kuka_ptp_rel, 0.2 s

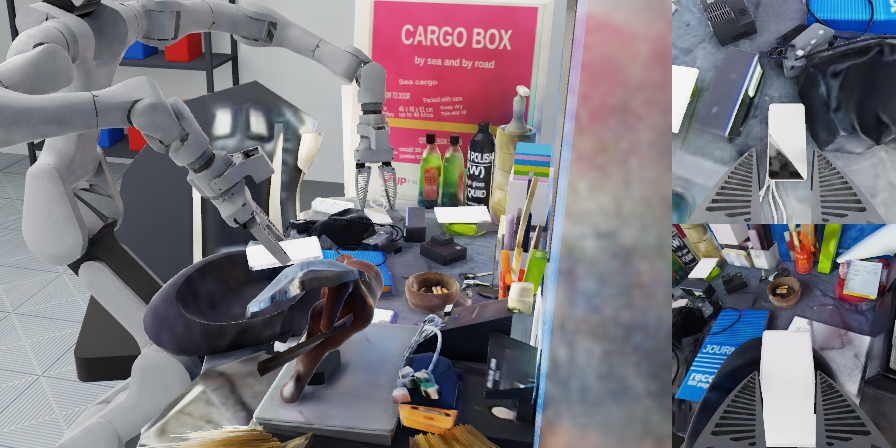R joints -50 -88 -21 -131 114 -51 -22, 480 -191 168, 46 37 -81, 46 -88 -14, 71. L joints -10 69 100 -77 -31 23 -58, 546 393 42, 13 -27 -95, -90 -43 0, 71. Camera 976 -1603 836, -24 89 -38, 97 26 0

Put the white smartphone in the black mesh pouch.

R: PTP_REL {A1 -19.65, A2 2.47, A3 13.86, A4 0.01, A5 -5.34, A6 0.13, A7 2.85}
R: GRIP(65.2)
L: PTP_REL {A1 0.15, A2 -0.15, A3 -0.03, A4 0.25, A5 -0.04, A6 -0.22, A7 0.18}
L: GRIP(71.1)
